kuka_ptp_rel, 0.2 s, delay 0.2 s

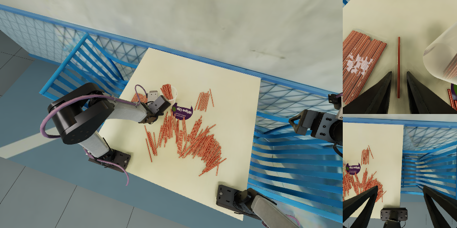R joints -12 75 91 -80 -5 -11, 275 -356 317, 46 -1 -89, 0 -100 1, 90. L joints -33 104 39 -1 -31 -49, 323 201 14, 58 24 -78, 38 -93 -1, 28. Camera 40 12 699, 36 11 -93, 29 -96 0

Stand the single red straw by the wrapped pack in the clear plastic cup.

L: PTP_REL {A1 0.31, A2 -0.26, A3 -0.31, A4 0.50, A5 0.57, A6 0.50}
L: GRIP(17.9)
